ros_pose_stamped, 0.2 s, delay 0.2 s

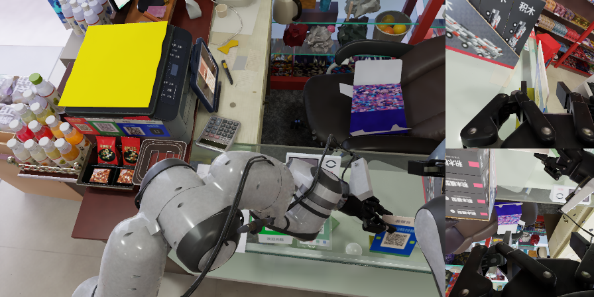R 349 -362 385, 49 -2 -87, 2 100 -2, 89. L 305 -343 109, -28 -86 -43, -91 9 40, 49. Camera 4 8 1104, 47 12 -87, 6 -99 -11
right_pose: {position: {x: 0.3492, y: -0.3615, z: 0.3851}, orientation: {x: 0.006, y: 0.967, z: -0.009, w: 0.254}}
right_gripper: {position: 0.0888}
left_pose: {position: {x: 0.3055, y: -0.3426, z: 0.1087}, orientation: {x: 0.639, y: -0.552, z: 0.210, w: 0.492}}
left_gripper: {position: 0.0493}

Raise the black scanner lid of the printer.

left_pose: {position: {x: 0.3252, y: -0.3036, z: 0.1429}, orientation: {x: 0.642, y: -0.558, z: 0.212, w: 0.482}}
left_gripper: {position: 0.0491}
